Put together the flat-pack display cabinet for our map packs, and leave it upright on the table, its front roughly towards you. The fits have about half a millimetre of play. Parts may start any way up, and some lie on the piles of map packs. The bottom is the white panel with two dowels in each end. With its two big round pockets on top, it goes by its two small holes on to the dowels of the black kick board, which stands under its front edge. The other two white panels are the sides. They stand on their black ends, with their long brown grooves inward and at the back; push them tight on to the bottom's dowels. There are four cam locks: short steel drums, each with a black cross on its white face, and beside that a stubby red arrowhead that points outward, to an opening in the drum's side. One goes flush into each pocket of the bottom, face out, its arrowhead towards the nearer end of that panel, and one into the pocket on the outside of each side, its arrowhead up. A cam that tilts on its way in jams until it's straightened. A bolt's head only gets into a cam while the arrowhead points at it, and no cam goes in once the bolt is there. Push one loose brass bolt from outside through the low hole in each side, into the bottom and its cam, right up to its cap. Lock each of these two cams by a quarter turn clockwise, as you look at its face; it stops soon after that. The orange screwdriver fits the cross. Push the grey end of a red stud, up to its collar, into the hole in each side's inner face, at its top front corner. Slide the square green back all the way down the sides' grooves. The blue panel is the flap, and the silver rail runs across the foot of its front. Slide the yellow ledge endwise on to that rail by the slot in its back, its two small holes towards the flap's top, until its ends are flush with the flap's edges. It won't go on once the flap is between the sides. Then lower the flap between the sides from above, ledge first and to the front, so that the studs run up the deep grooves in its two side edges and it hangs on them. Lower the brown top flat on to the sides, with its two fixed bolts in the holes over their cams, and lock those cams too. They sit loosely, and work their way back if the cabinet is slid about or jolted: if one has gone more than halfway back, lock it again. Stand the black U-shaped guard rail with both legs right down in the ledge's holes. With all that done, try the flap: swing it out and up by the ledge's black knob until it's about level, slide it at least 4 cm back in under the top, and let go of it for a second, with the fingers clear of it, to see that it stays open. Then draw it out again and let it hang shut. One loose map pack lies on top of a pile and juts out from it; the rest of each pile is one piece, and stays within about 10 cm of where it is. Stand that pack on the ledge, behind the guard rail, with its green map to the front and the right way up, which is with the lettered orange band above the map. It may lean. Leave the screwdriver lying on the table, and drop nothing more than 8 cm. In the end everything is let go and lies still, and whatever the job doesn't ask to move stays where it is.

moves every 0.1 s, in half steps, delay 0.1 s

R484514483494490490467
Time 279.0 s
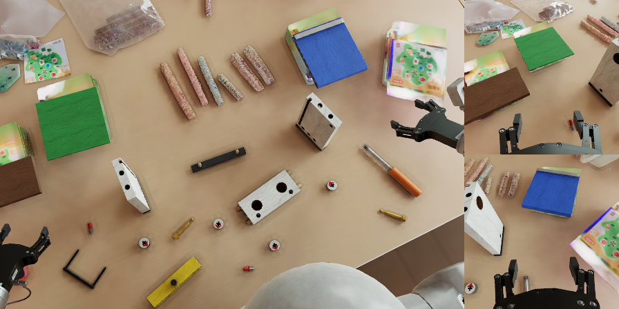C573 R596739348446558561576503565071e612724234 L397735285506556583600501493071e448720178

R469528469491482481468
R445550443482468468479
R428566424476456458495e595428493
R424568417475452454500e608414515
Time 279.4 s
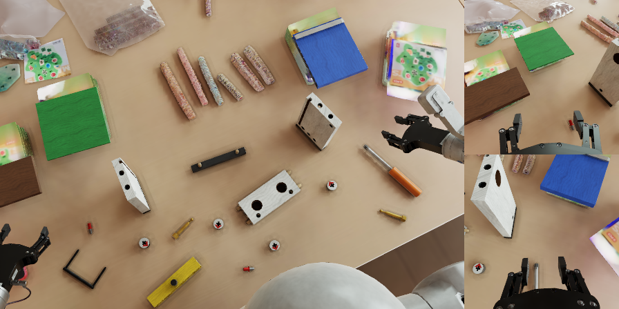C573 R587746340448571547564497577040e619720234 L397735285506556583600501493071e448720178

R433574413474454451500
R429570418476454452500
R426566421476452452500e560426629
R441546442483460464500e539436627
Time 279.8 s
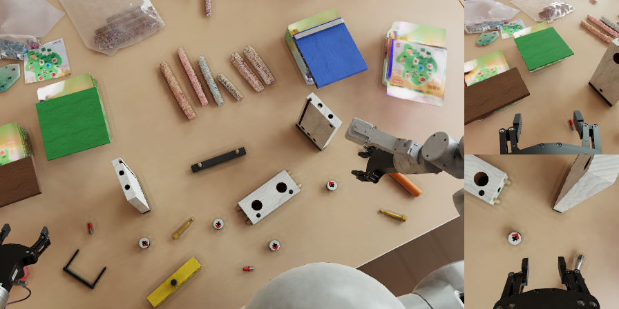C573 R572762322466593515535497594040e635706243 L397735285506556583600501493071e448720178

R468528466489470472500
R482510489496486486500
R494498507
R500498506
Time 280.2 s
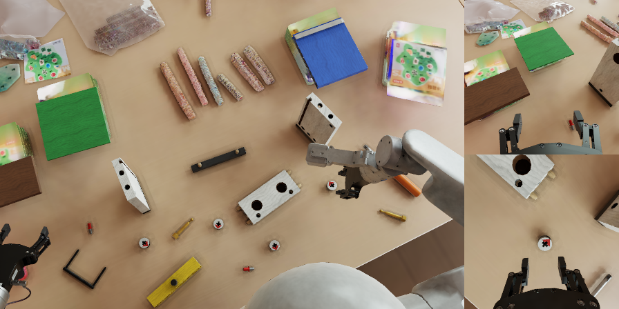C573 R565767315479598503518501598040e639698261 L397735285506556583600501493071e448720178

hold
hold
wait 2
R498520501
R493538504
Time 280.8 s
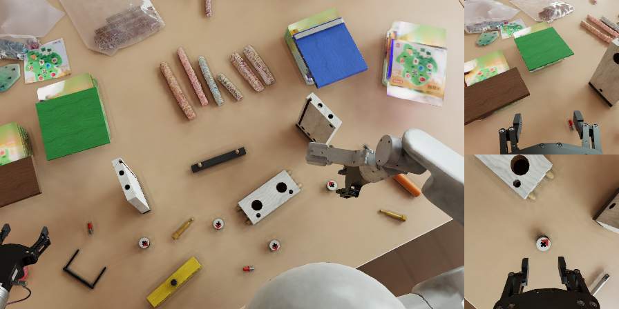C573 R565768315480598504518500598040e638699261 L397735285506556583600501493071e448720178

R487546503
R486548504e486518504
R487544503e490512506
R489536503
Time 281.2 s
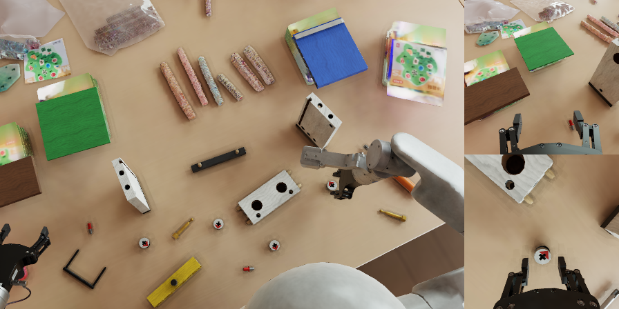C573 R564777316480598504518500598040e636703261 L397735285506556583600501493071e448720178

R491518502502500501460
R496504501502500501460
R498500499499500502474
R498500499499500502477
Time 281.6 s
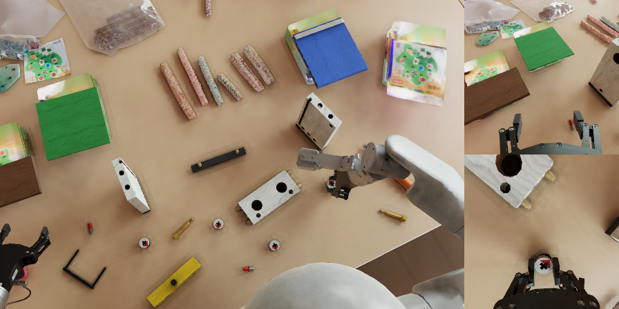C573 R563781317480598504518499598024e635704262 L397735285506556583600501493071e448720178

R499500498500500500477
R497500497500500500477
hold
hold
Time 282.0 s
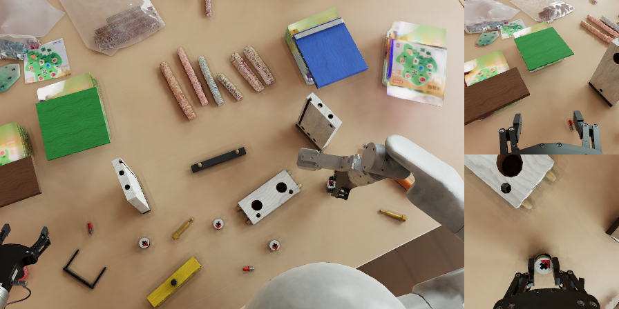C573 R563781317480598504518500598024e635704261 L397735285506556583600501493071e448720178

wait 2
R500480500
R500462500
R492450500498492499490
R482446499498486499490
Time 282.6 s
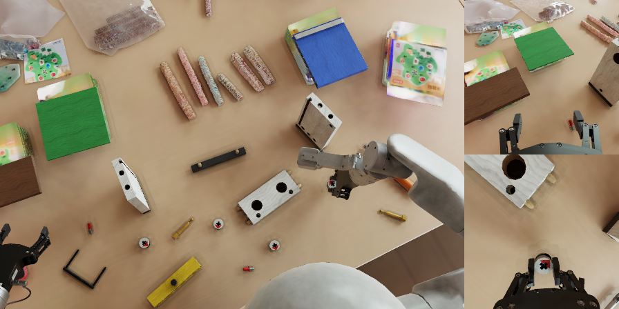C573 R562776316480598503517500599024e635702263 L397735285506556583600501493071e448720178

R473460501495464496490
R467478499493442494490e486462589
R463484506493438494490e472470594
R460482510494438492490
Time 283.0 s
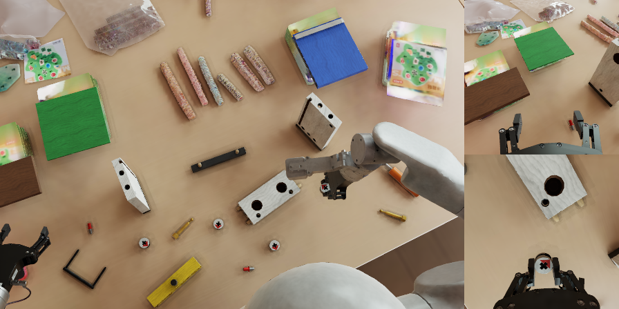C573 R556771312483598490486507599024e633697277 L397735285506556583600501493071e448720178

R436484505495436495490
R416484502495434495490
R398476501495434495490
R384470501495434495490
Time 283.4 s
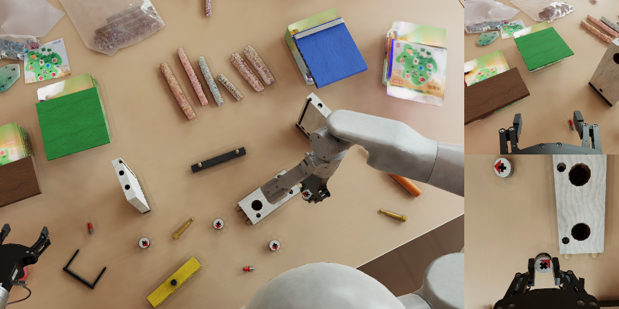C573 R543770308496597477443517580024e620689298 L397735285506556583600501493071e448720178

R389472504498434499490
R398476501499436502490
R429504493503438511490
R453528491506440522490
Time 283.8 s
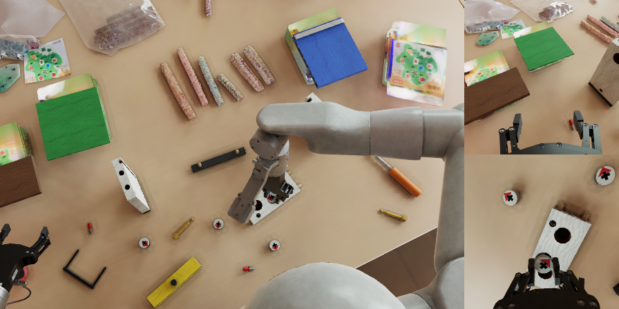C573 R522767306506597475412517544024e595680314 L397735285506556583600501493071e448720178

R473534484506458524490e492482506
R479526480506472524490e503474505
R491506493505484512490
hold
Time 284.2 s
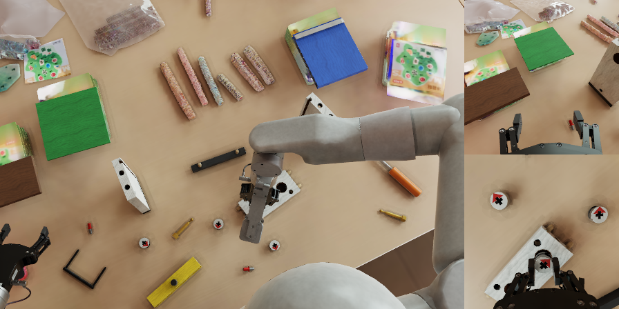C573 R516773303497598480402500517024e592677316 L397735285506556583600501493071e448720178

hold
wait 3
R503510503499500498490
R503522505497500495490
R501518502
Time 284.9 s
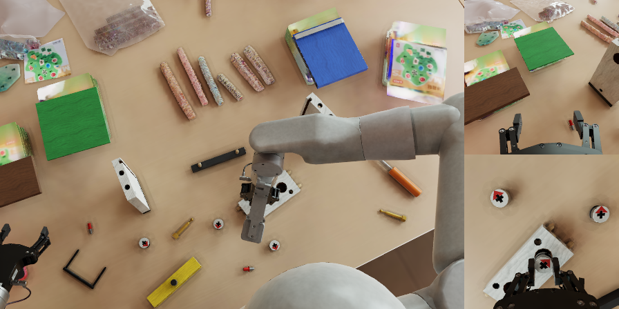C573 R516774304497598480401501516024e592677316 L397735285506556583600501493071e448720178

R501508496e484482506
R499504496e485476508
R498502506
R498502501
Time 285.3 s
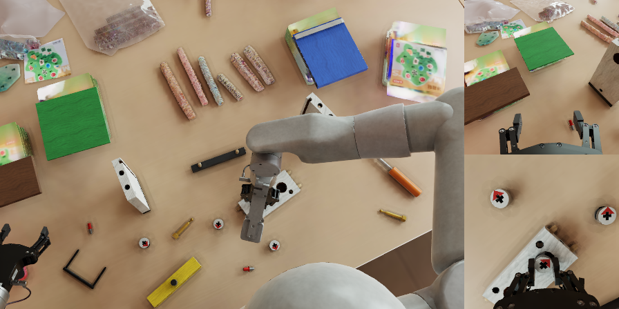C573 R516776304499598479401502516024e589675317 L397735285506556583600501493071e448720178

R498504501
R498506501
R499506502e488484505
R499506502e488484505
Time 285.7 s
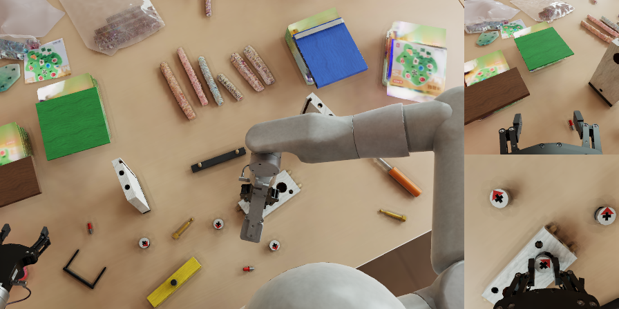C573 R516776304498598479401502516024e589675317 L397735285506556583600501493071e448720178

hold
hold
hold
hold
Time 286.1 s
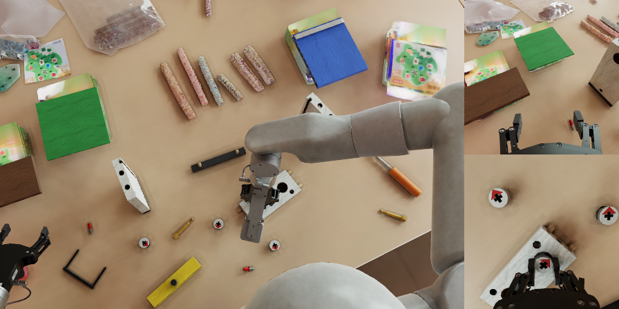C573 R516777304499598479401502516024e587673317 L397735285506556583600501493071e448720178

R498502501
R498504501
R498504499500500500514
R501502498500500500510
R501502498500500500508
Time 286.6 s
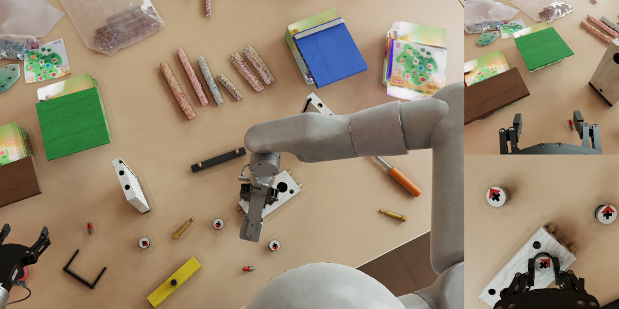C573 R516777304499598479401502516028e587673317 L397735285506556583600501493071e448720178

hold
hold
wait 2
R501486504
R500470506
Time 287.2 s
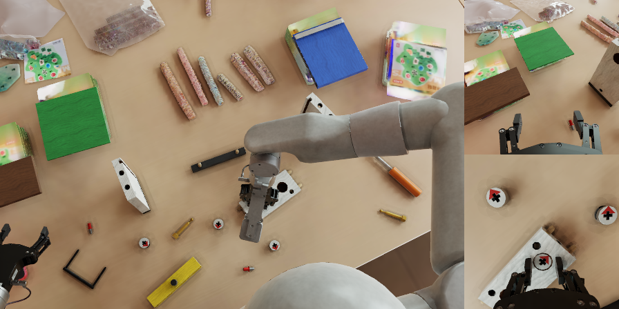C573 R516777304499598479401502516032e587673317 L397735285506556583600501493071e448720178

R499462510
R499462512e501464504
R500476508e497472503
R498490508
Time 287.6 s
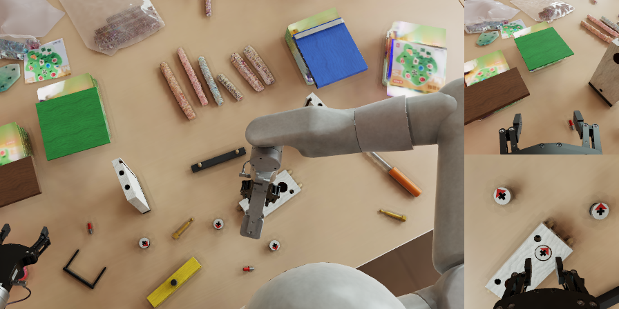C573 R516771305499598478401502517032e588669318 L397735285506556583600501493071e448720178

hold
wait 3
R503488490502494501506
R507478481506490502506
R536482416512474501500
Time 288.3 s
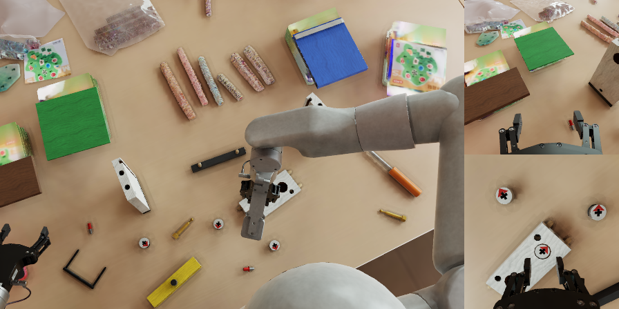C573 R516769304499598480401502514036e588667318 L397735285506556583600501493071e448720178

R564490352518460503500
R552494373510468501500
R527496433504484501500
R507498481504494501500
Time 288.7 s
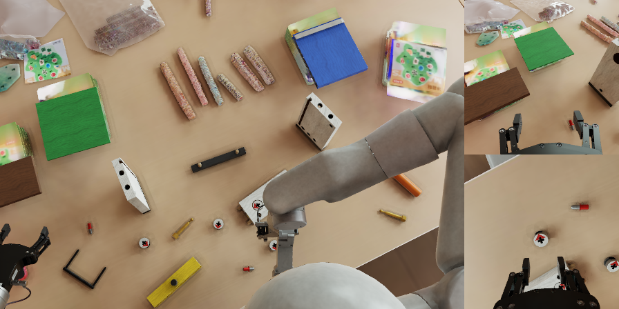C573 R525767283501599489400500493038e590664318 L397735285506556583600501493071e448720178

R504500493
hold
hold
R500518500
R501538498
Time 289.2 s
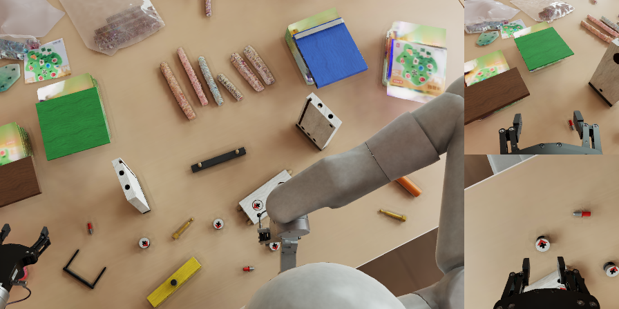C573 R526768281501599490400500492038e590664318 L397735285506556583600501493071e448720178

R502548494
R500552492
R500546492
R502540492
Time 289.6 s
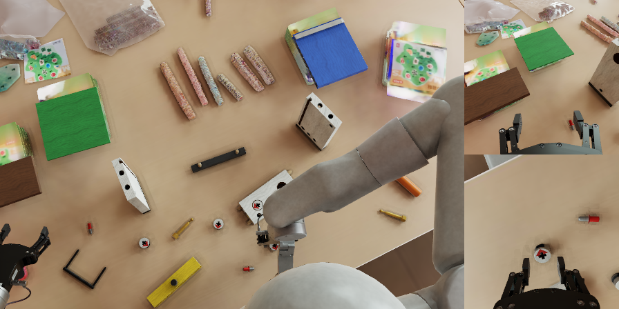C573 R526777280501600490400500492038e587669318 L397735285506556583600501493071e448720178

R501522496500500500462
R502508499500500500462
R500500500500500500475
R500500500500500500478
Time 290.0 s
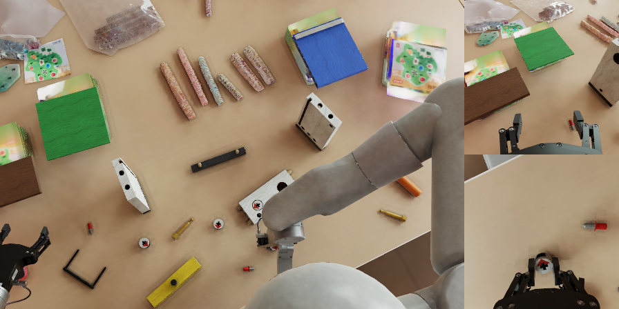C573 R526780280501600490400500491023e586671318 L397735285506556583600501493071e448720178

R500500500500500500477
R500500500500500500478
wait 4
R500482500
R500464500
R500448508500494500490
R500440515502488501490
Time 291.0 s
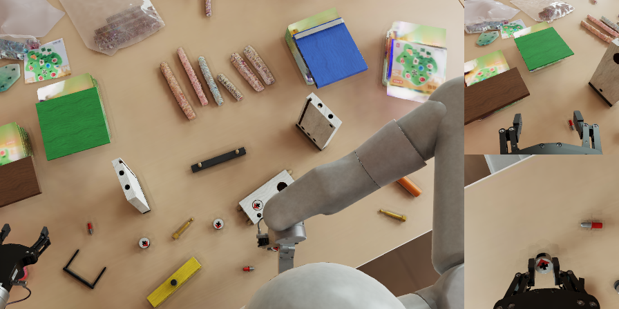C573 R526776279501599490400500490024e587669318 L397735285506556583600501493071e448720178

R500462529502466501490
R503486540500446500490
R507500550502440499490
R507502550502438501490
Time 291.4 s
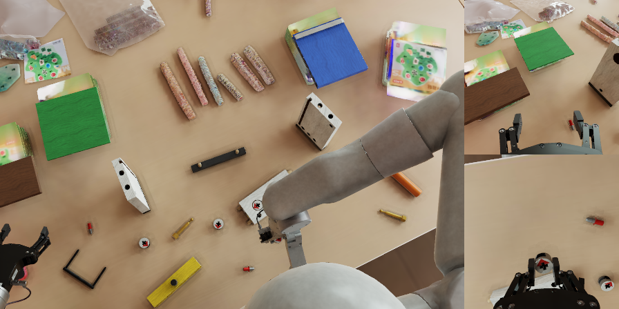C573 R527770285504599490408500461024e587662318 L397735285506556583600501493071e448720178

R505502549502438501490
R505502549502440499490
R506502547502440499490e502502501
R506502547502438501490e511512499
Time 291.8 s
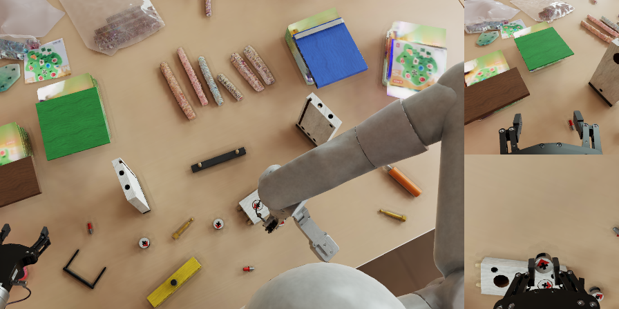C573 R528771295508600494436501423024e585658318 L397735285506556583600501493071e448720178

R505502541498440499490
R507502541498440499490
R505502543500440500490
R508504540501442498490
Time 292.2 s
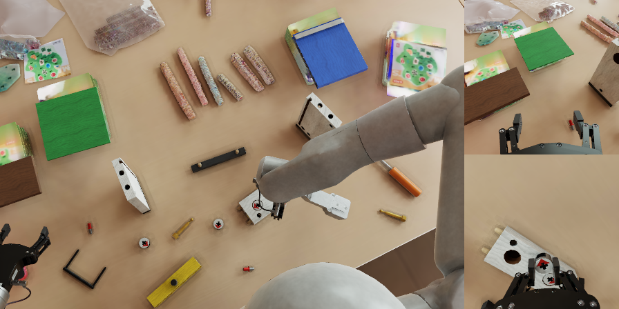C573 R529771304510600499480501402024e586659318 L397735285506556583600501493071e448720178

R508504540498440499490
R508504538498440499490e473448501
R511502536499448498490e458430501
R508492540503456497490
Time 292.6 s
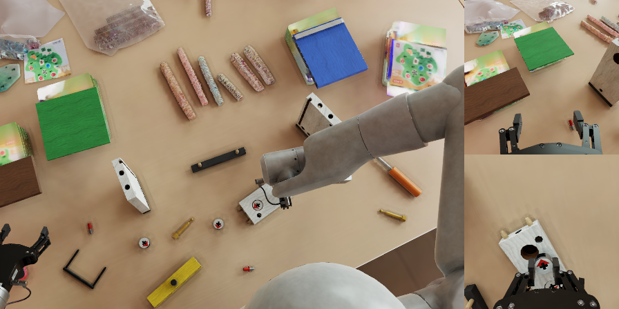C573 R531773311509600501522499403024e586657318 L397735285506556583600501493071e448720178

R501494525504478499490
R501496511
hold
hold
